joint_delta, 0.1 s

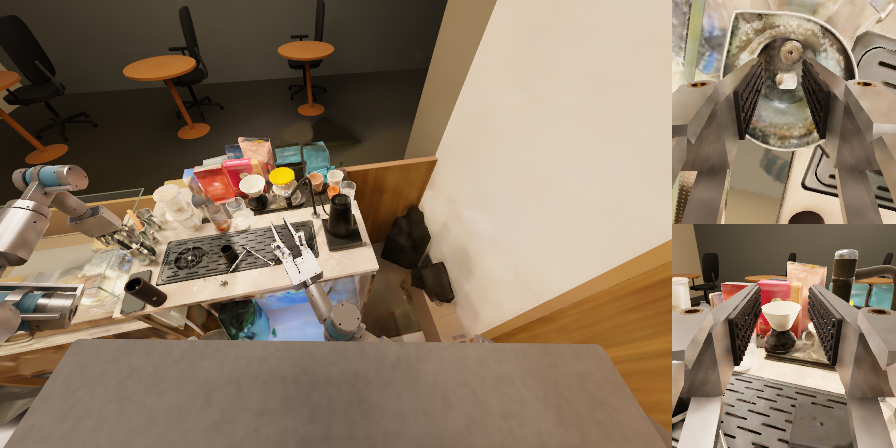R joints 117 -103 -150 -73 -61 32 76, 489 176 230, 87 50 0, 50 -87 0, 34. L joints -122 -53 97 -63 -32 88 -17, 504 738 71, 12 6 -99, 48 -88 0, 28. Torso joints 127. Base. Camera 55 1 781, 62 0 -78, 1 -100 0

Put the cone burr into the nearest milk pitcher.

R500500500500500500500501 L500510493470494532493499 B500500500
